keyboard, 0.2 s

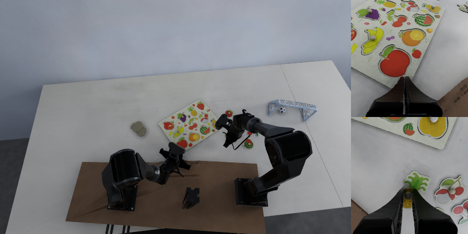R 267 921 354, -2 100 4, 63 -2 78, 11. L 17 959 289, 39 68 63, 85 0 -52, 0. Camera 976, -1 89 46, 100 1 0

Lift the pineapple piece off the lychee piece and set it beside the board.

R> a5 f7 s2 k1 q2 x11
